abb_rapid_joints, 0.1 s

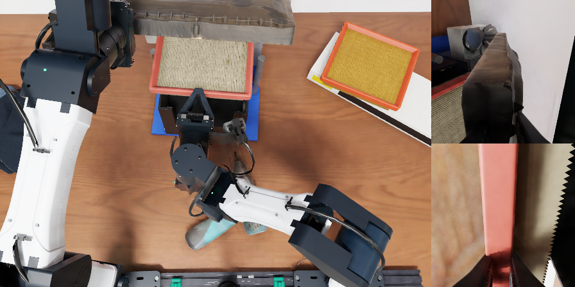R joints 58 108 58 51 62 90, 369 59 239, 100 -7 1, 1 1 -100, 14. L joints -11 92 106 -49 -6 -93, 444 187 380, 82 -5 -57, 57 -4 82, 20. Camera 20 31 898, 35 -1 -94, -1 -100 1
T_ROB_R: MoveAbsJ [58.3,108.0,57.8,51.1,62.1,89.8], vmax, fine, tool0;
T_ROB_R: g_MoveTo 13.9;
T_ROB_L: MoveAbsJ [-11.5,91.6,106.1,-49.5,-5.5,-93.3], vmax, fine, tool0;
T_ROB_L: g_MoveTo 19.7;

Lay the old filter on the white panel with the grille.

T_ROB_R: MoveAbsJ [59.8,100.0,49.6,50.9,63.7,89.8], vmax, fine, tool0;
T_ROB_R: g_MoveTo 0.0;
T_ROB_L: MoveAbsJ [-11.3,91.3,105.0,-48.7,-4.7,-93.3], vmax, fine, tool0;
T_ROB_L: g_MoveTo 14.1;
